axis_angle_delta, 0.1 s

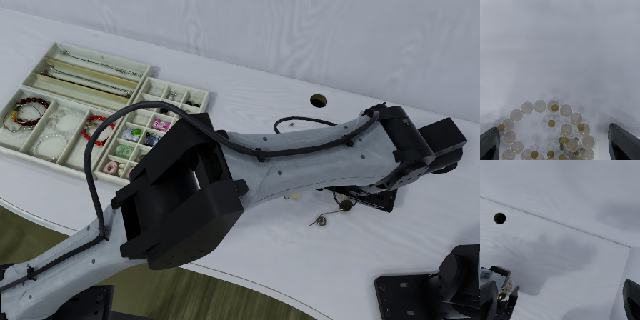R 276 -358 306, 46 -2 -89, 0 -100 2, 98. L 193 -193 14, 27 -10 -96, -36 -93 -1, 85. Camera -34 27 567, 46 -5 -89, -4 -100 3

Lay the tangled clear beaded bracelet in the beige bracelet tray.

right position: 0.0 0.0 0.0
left position: 0.1 0.4 -0.1; rotation: 0.58 0.37 -0.73 0.8; gripper: 8.6
